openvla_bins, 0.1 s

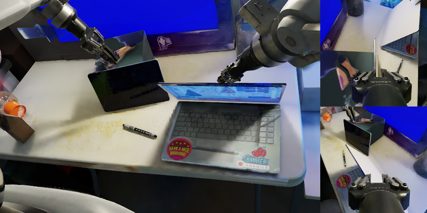R 160 -77 685, -23 17 96, 72 -63 28, 31. L -146 -148 871, 66 58 48, -4 66 -75, 16. Camera 690, -27 -64 -72

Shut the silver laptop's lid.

127 139 127 128 128 128 81 125 131 110 128 128 128 42
